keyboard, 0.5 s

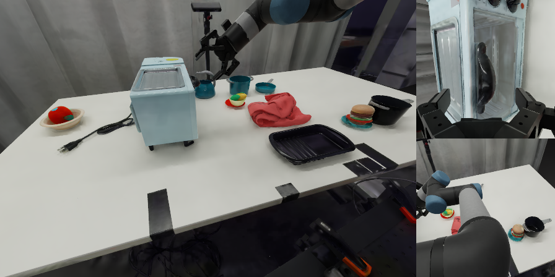R -12 158 609, -75 64 -15, 63 77 13, 85. Camera 379, -2 60 80, 100 3 0

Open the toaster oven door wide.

> a13 f22 s4 i1 q1 l4 x51
